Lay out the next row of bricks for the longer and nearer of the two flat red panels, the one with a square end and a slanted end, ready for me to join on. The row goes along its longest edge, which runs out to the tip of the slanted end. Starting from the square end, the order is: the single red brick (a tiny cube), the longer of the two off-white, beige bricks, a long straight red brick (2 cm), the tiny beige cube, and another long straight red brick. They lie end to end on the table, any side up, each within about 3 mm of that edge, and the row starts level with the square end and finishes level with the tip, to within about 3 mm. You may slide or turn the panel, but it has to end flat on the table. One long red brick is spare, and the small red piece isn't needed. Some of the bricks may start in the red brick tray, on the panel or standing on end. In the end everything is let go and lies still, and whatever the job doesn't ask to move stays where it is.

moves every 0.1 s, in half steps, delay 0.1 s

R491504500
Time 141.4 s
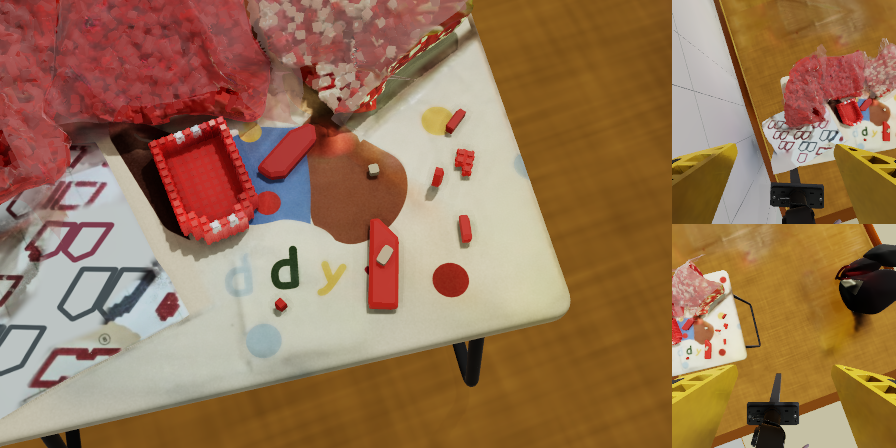C567 R589600317500590544600499501094 L409597314497588548600501505094

R480508499
R454522496
R437526494503500499500
R410538486500504500500
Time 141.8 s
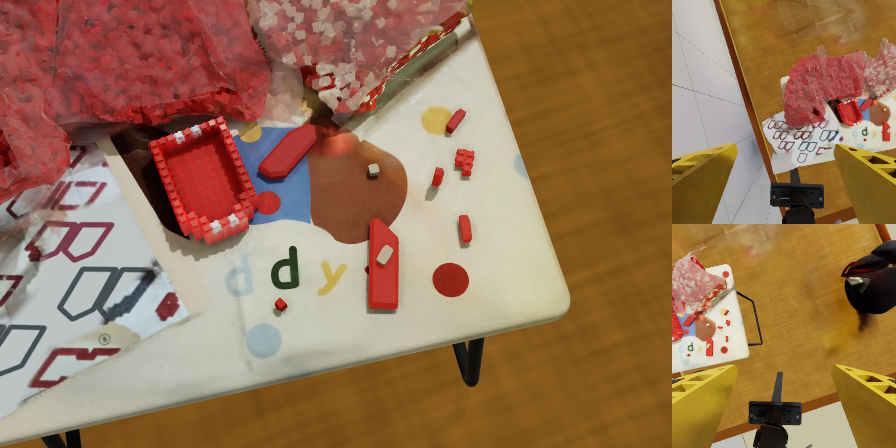C567 R584604317498591541600500505094 L409597314497588548600501505094

R396548483500508500500
R380560482498512499500
R379566481498516499500
R378566483500520500500
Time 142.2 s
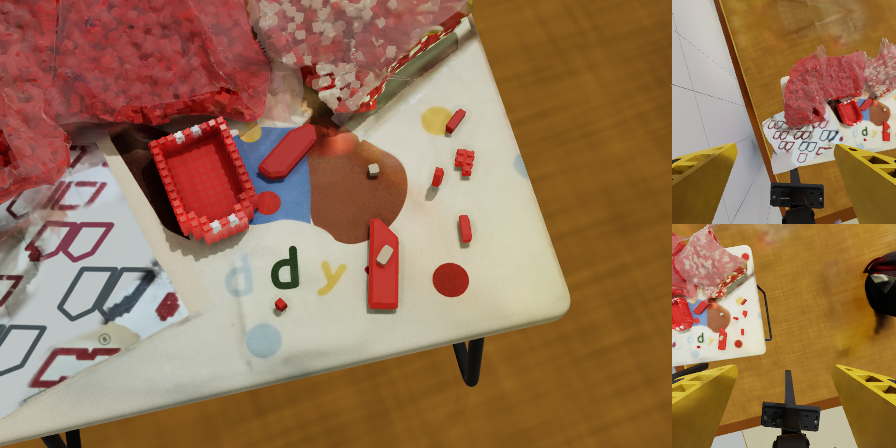C567 R563614314496592538599500512094 L409597314497588548600501505094

R379568486500522500500
R379572488498522499500
R381574489498522499500
R393564493500522500500
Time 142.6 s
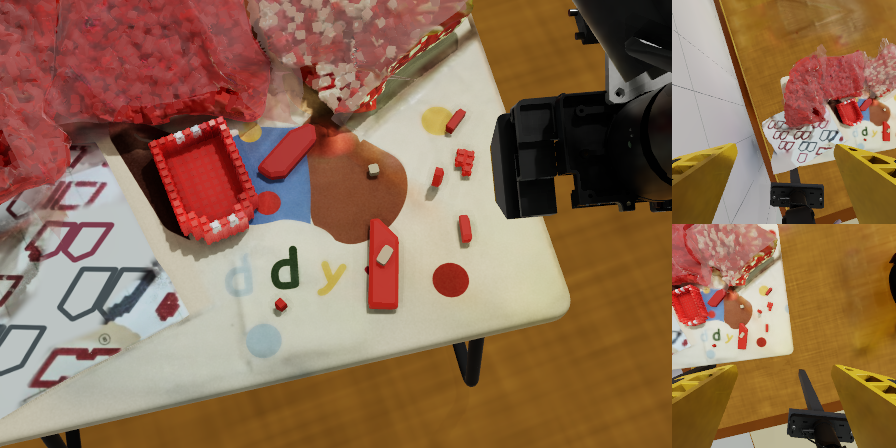C567 R539627310496594535599500511094 L409597314497588548600501505094

R404556494500520500500
R420544497502516501500
R429532501504514502500
R441526505505510503500
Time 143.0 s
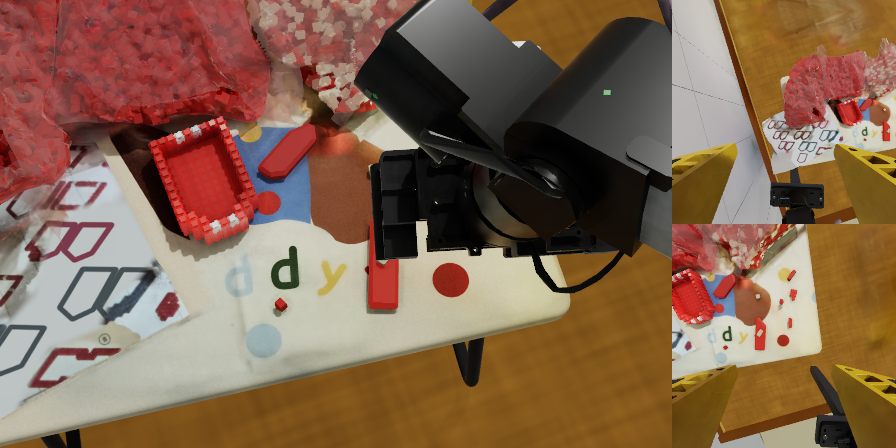C567 R524639307500595531600498507094 L409597314497588548600501505094

R445526510504508505500
R459530514503508506500
R471540516500508504500
R483550511496506503500
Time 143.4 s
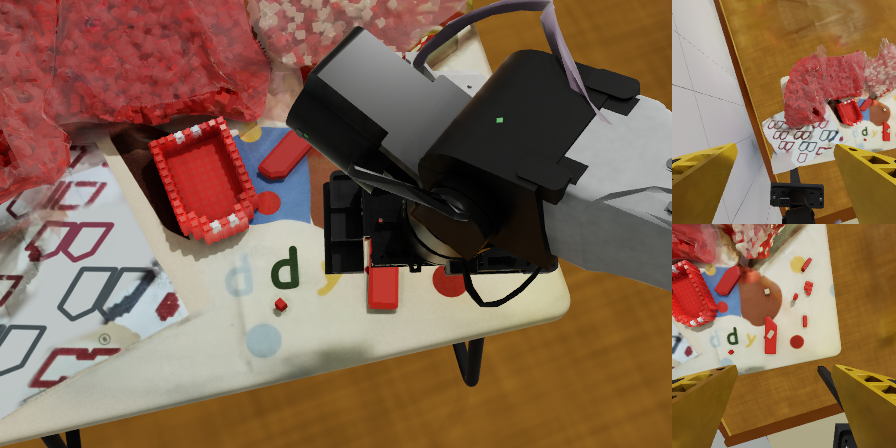C567 R517646307500595530600498504094 L409597314497588548600501505094

R494562503491504500500
R499552497491502500500
R499536497492502503500
R497516501
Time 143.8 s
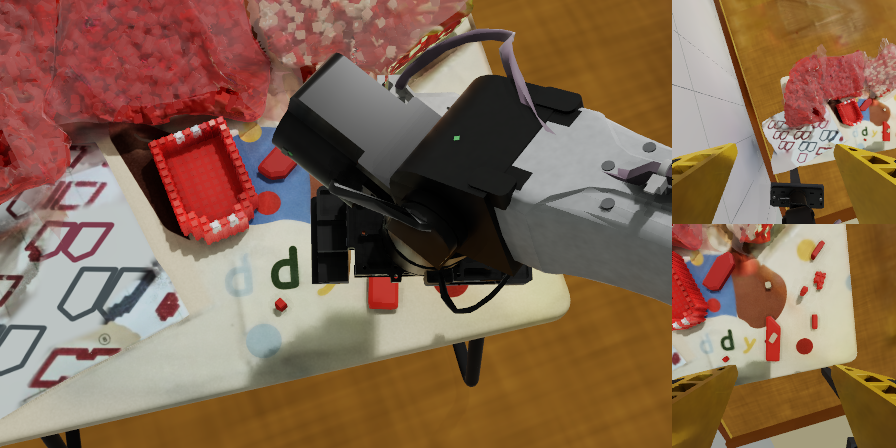C567 R515655307501596527600498503094 L409597314497588548600501505094

R498508504
R498506504
R499506506
R499506506
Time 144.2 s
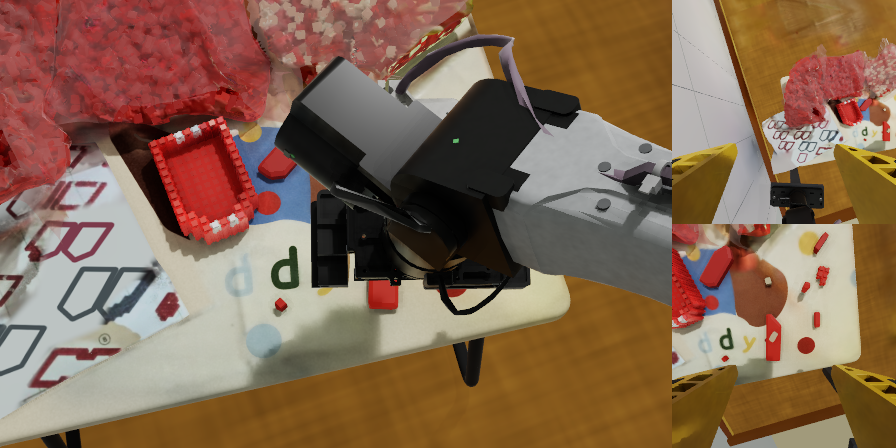C567 R515655307500597526600499503094 L409597314497588548600501505094

R500506504
R501504503
hold
hold
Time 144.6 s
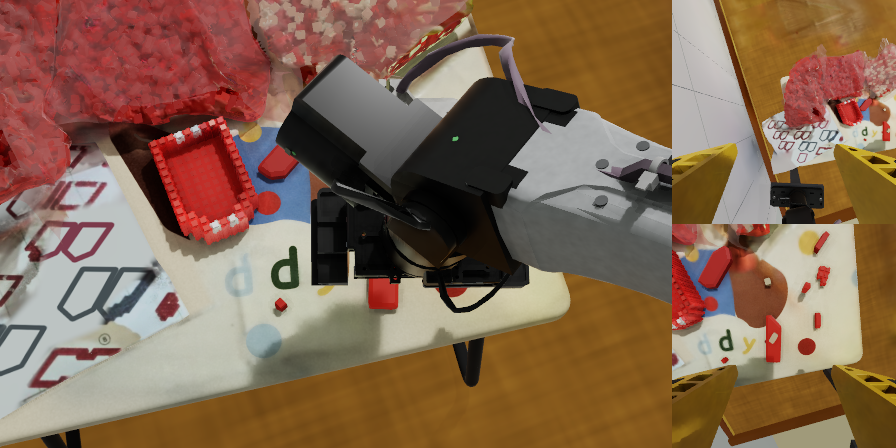C567 R515656308500597525600500502094 L409597314497588548600501505094

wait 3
R499492511499500502460
R498482521496498503460
R513492536487494502460
R522500548480490503465
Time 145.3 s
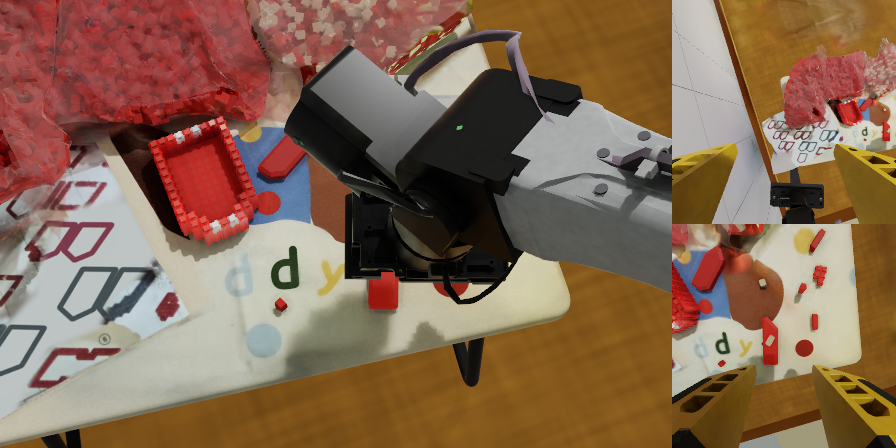C567 R517657309501597523600499500050 L409597314497588548600501505094

R532510555474484502477
R536516555470480502494
R522514543477478506500
R509510534485480508500
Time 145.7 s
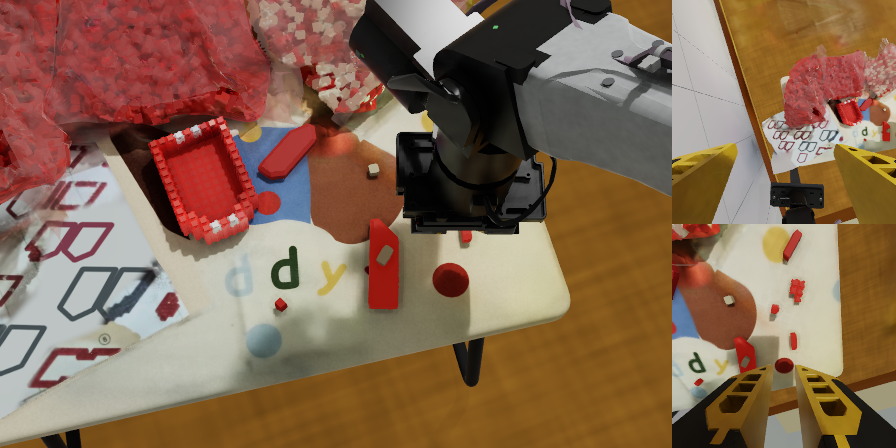C567 R525662317503600507600497500021 L409597314497588548600501505094

R498516512490482506500
R496524498493486505500
R494518495496488503500
R497514494496492503500
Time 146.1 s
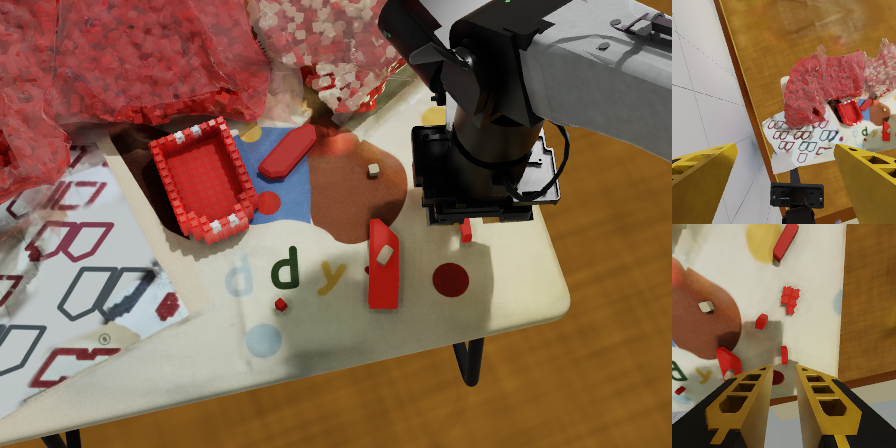C567 R528666319502600501600498506021 L409597314497588548600501505094

R498508495497494501500
R497504496499494502500
hold
hold
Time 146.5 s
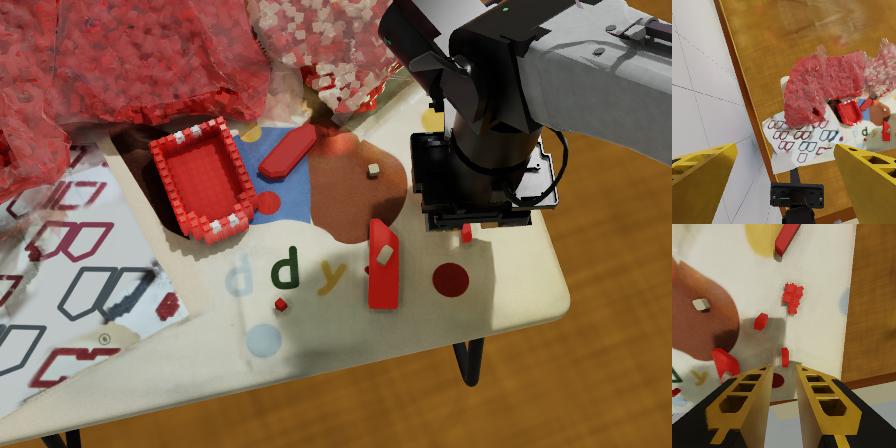C567 R528668319501600500600499507021 L409597314497588548600501505094

hold
hold
hold
R498502499
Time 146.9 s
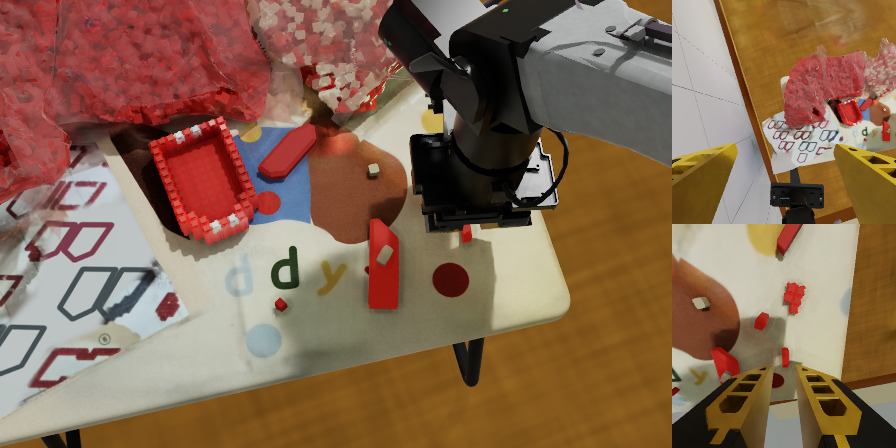C567 R527668319501600500600499508021 L409597314497588548600501505094

R499506502
R501514503500502500500
R503522504
R504524500
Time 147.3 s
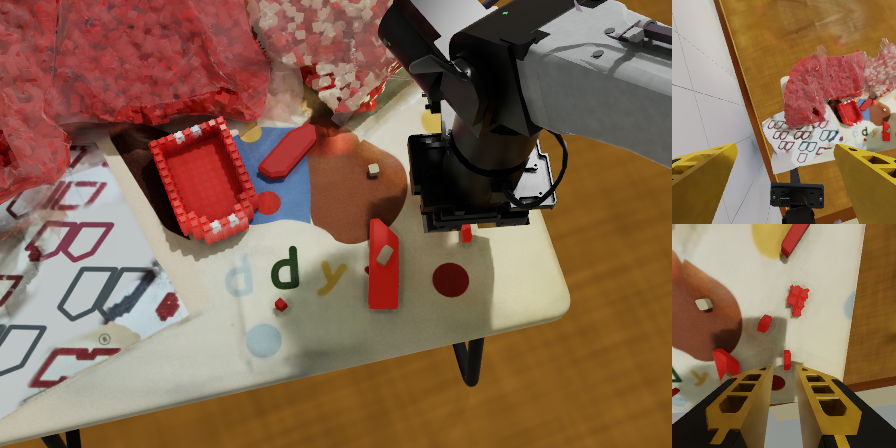C567 R527669319500600501600500509021 L409597314497588548600501505094

R505518498
R503510499
R502508501
R502506501
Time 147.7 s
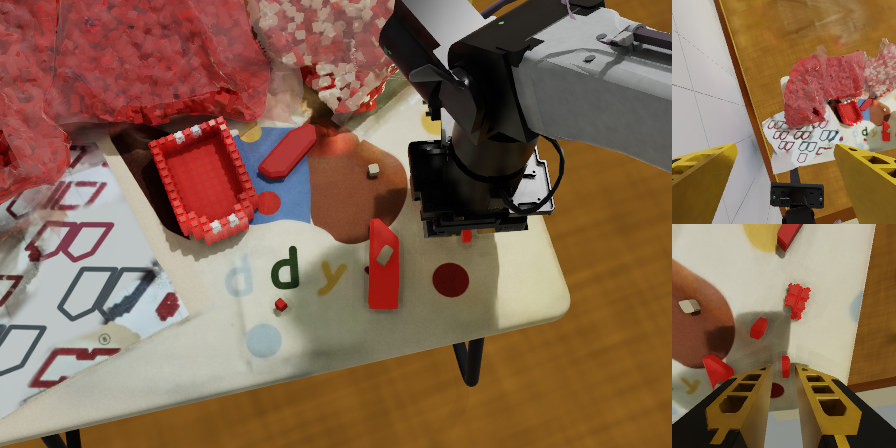C567 R527671319501600500600499509021 L409597314497588548600501505094

R503506499
R503504499
R503504499
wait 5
R500500500500502500485
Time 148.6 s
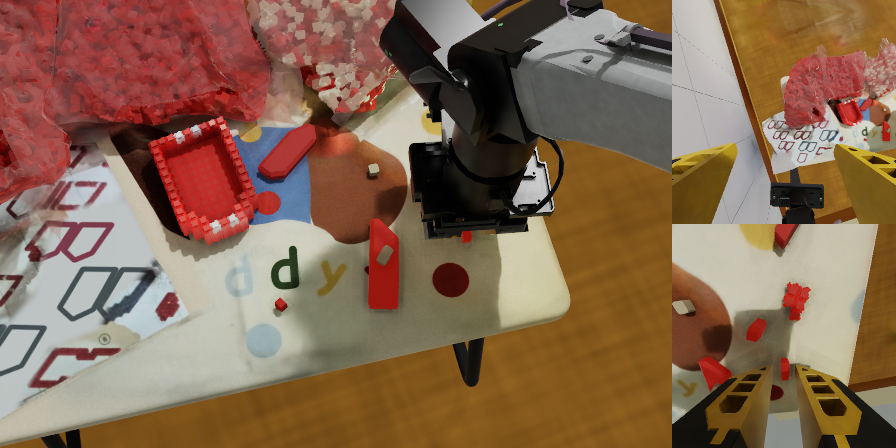C567 R528672319501600500600499509021 L409597314497588548600501505094

R500500500500502500485
R500500500500502500495
hold
hold
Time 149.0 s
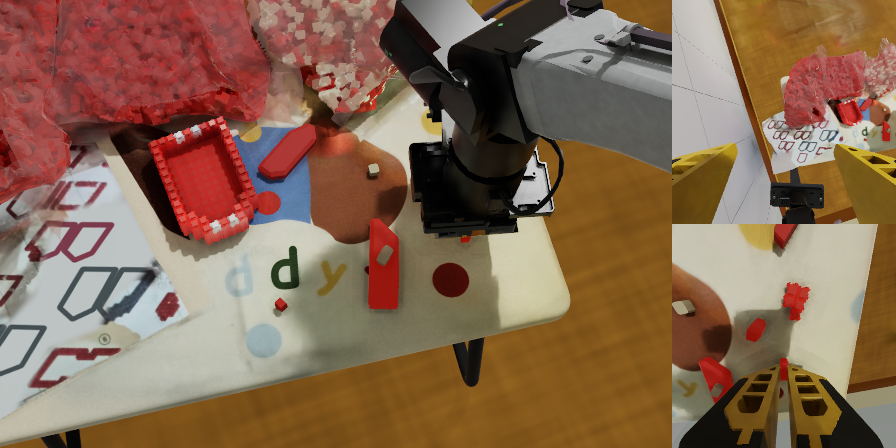C567 R528672319501600500600499508005 L409597314497588548600501505094

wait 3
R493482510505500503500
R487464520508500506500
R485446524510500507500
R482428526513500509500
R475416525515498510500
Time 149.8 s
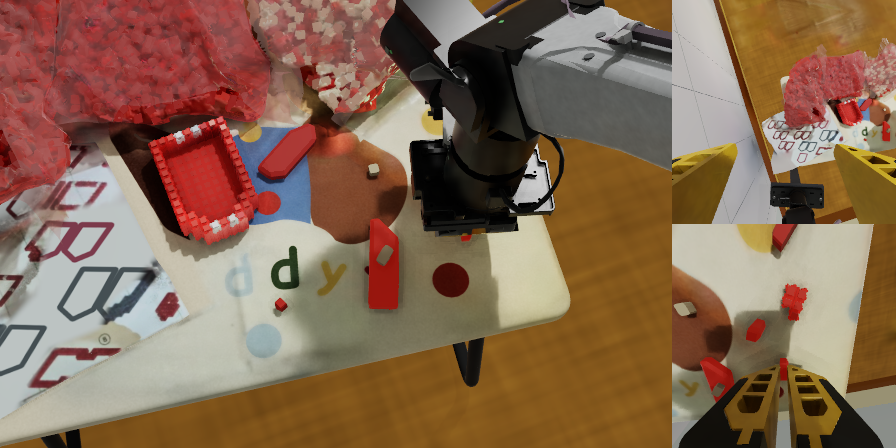C567 R528671319501600500600499507005 L409597314497588548600501505094

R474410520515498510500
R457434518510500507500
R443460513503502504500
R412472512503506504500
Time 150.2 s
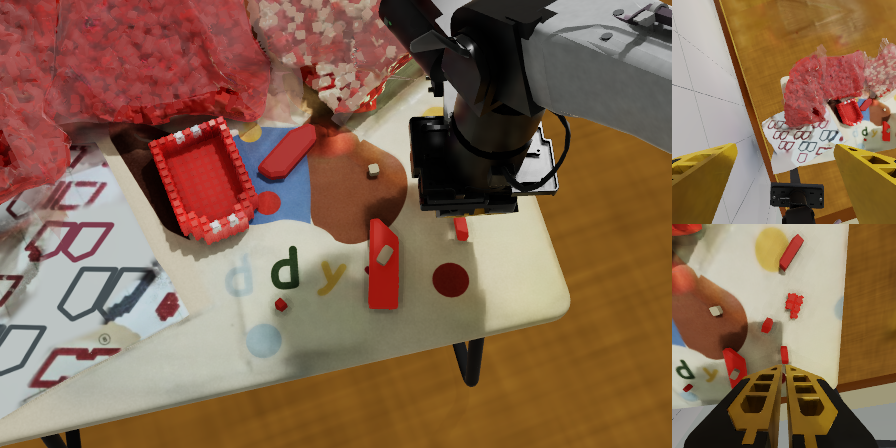C567 R526664321500600501600500506002 L409597314497588548600501505094

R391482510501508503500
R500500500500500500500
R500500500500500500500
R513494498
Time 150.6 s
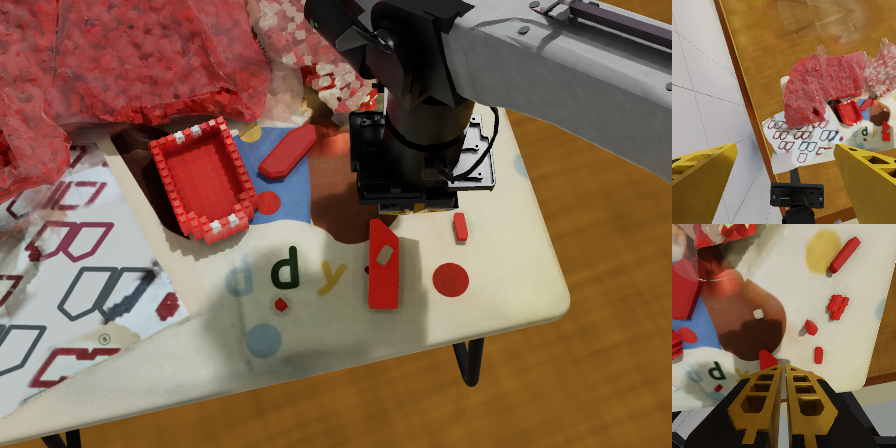C567 R517666321501600498600499504002 L409597314497588548600501505094

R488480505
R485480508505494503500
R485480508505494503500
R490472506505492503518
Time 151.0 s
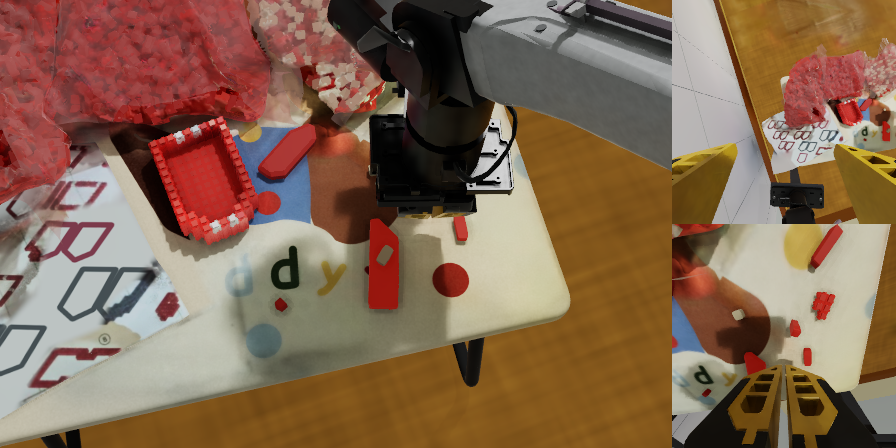C567 R520666321501600497600499503002 L409597314497588548600501505094

R495466506506492501519
R509448505508484502509
R518428505511478506500
R520420508514476507500
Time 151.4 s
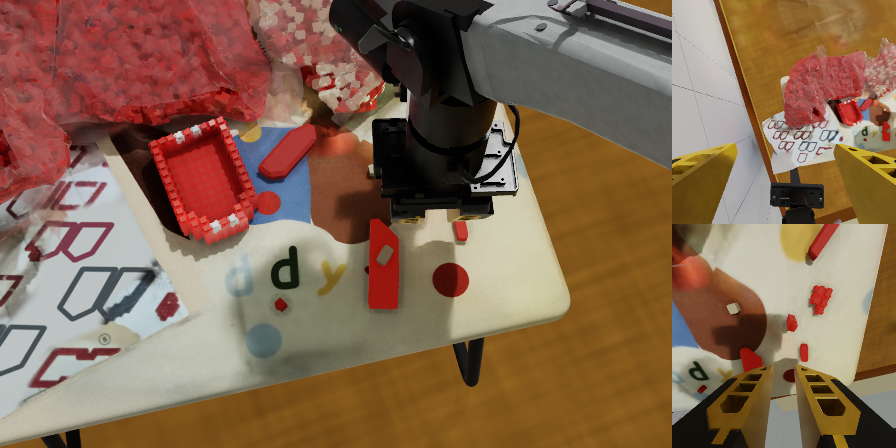C567 R521665319503600495600497506020 L409597314497588548600501505094

R521424511514478507500
R519458510512482504500
R516486508510484503500
R513516505506488501500
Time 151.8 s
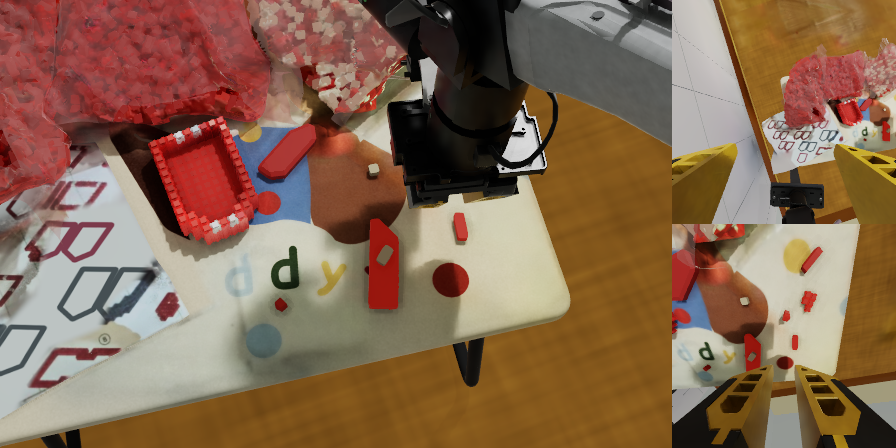C567 R523658320500600499599500514020 L409597314497588548600501505094

R512534504506492501500
R510530503505494498500
R510526498
R509518500
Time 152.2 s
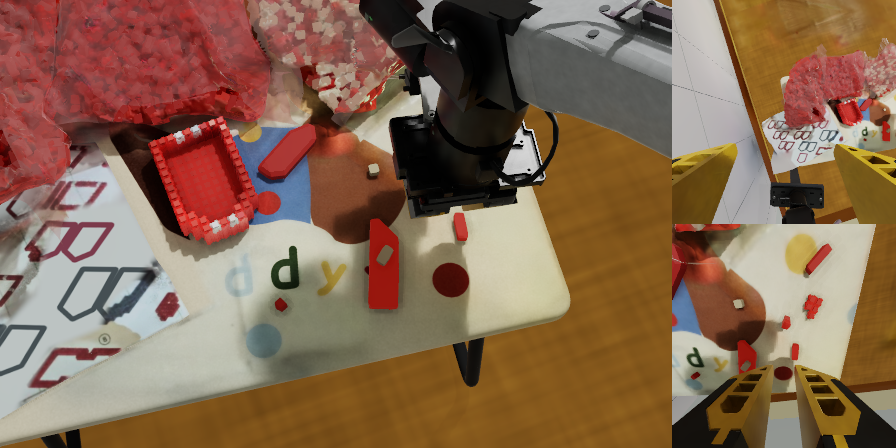C567 R523663320498600501599501517020 L409597314497588548600501505094

R510516498
R512512499
R512510499
R512508499
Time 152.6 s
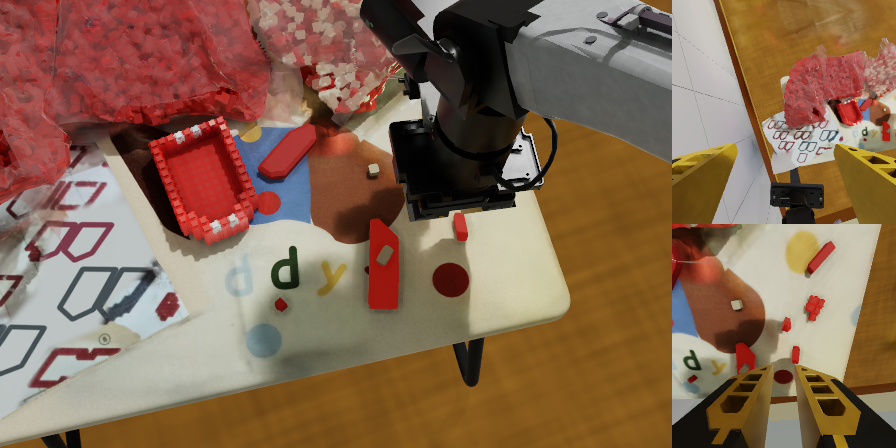C567 R523664320498600501599502517020 L409597314497588548600501505094

R509508500
R509508500
R509506500
R506504501
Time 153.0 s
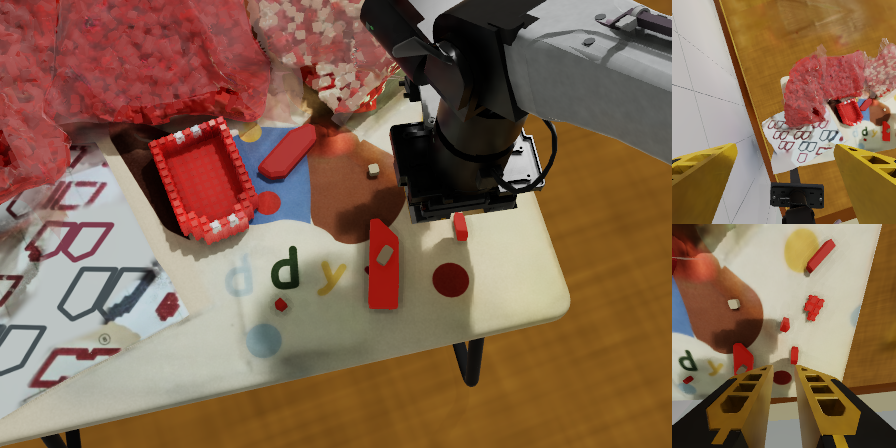C567 R524665320499600501598501518020 L409597314497588548600501505094

R504500502
hold
hold
hold
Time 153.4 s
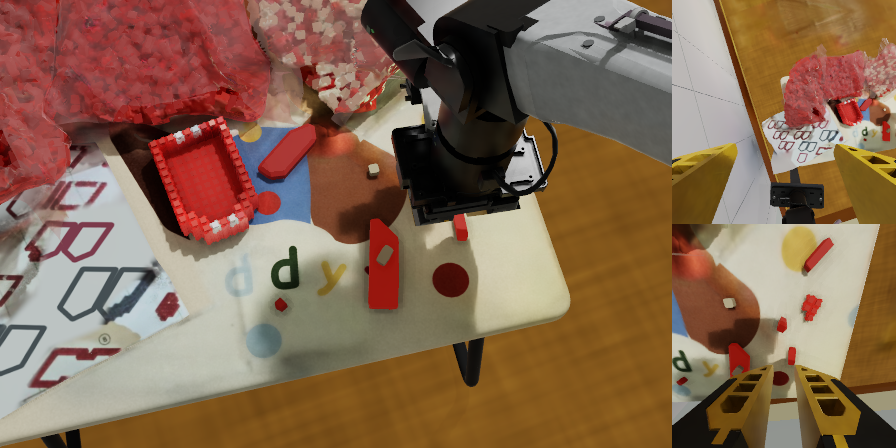C567 R524666320500600502598499519020 L409597314497588548600501505094

R502504501499504502500
R504506500
R508516497497508501500
R512526495496512500500
R510528494496512500500
R508528493495510502500
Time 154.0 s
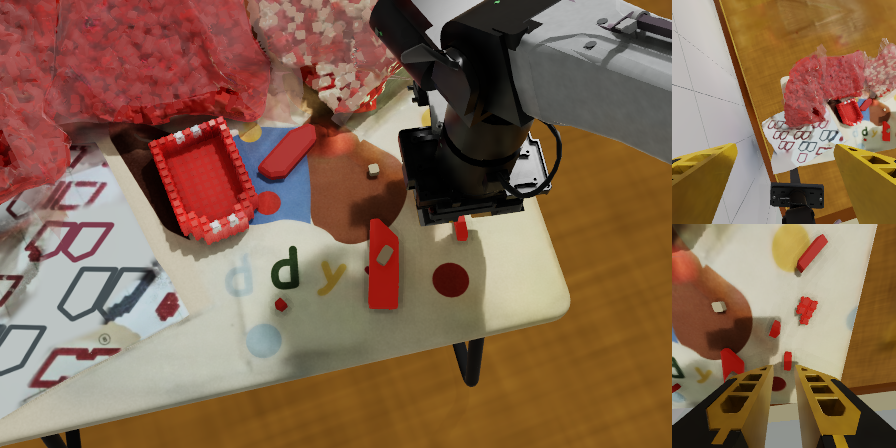C567 R526668321500600502599499516020 L409597314497588548600501505094

R503520495495508502500
R500514496496506503500
R497510494496506503500
R497506494498506504500
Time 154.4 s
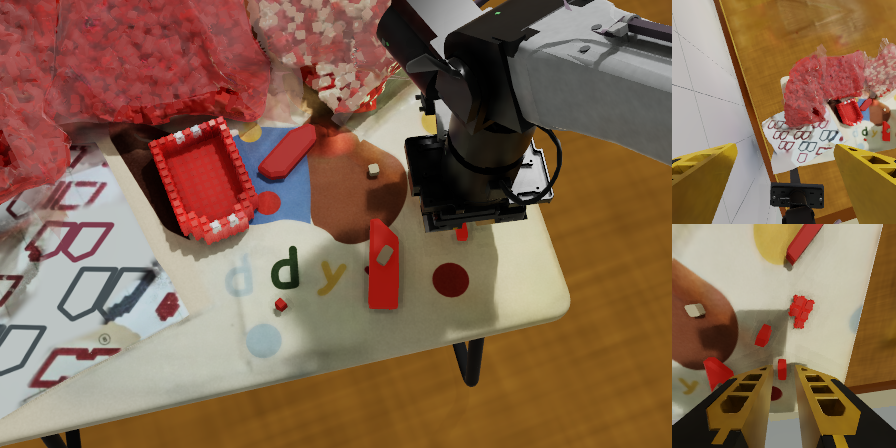C567 R527671321501600501599499515020 L409597314497588548600501505094

R497504494498506504500
R497504494
R496500495
R496500495
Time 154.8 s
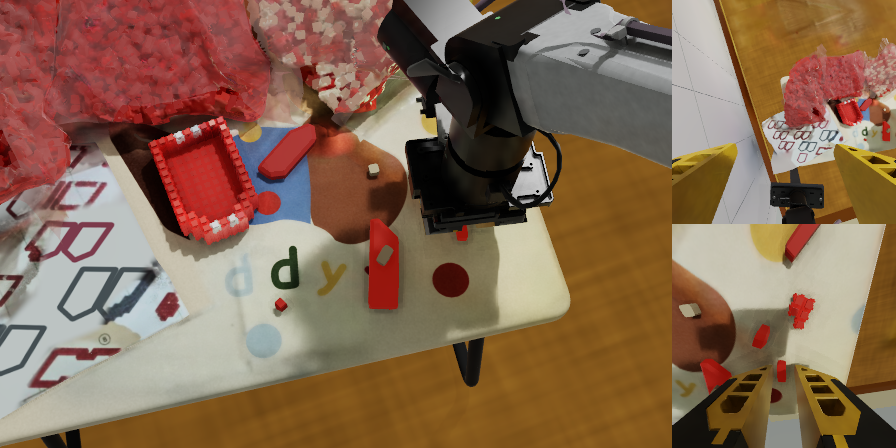C567 R527672321501600501599499514020 L409597314497588548600501505094

R496500495
R496500495
R496498498
hold
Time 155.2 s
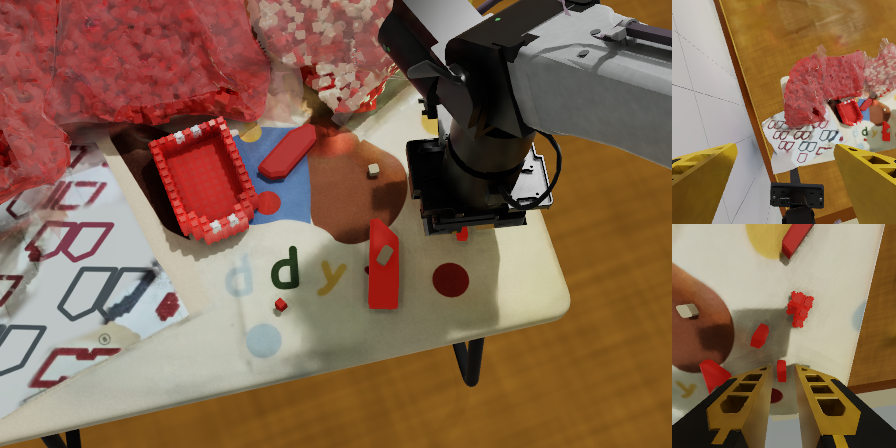C567 R527672320501600500599499512020 L409597314497588548600501505094

hold
hold
hold
R499498502500498500486
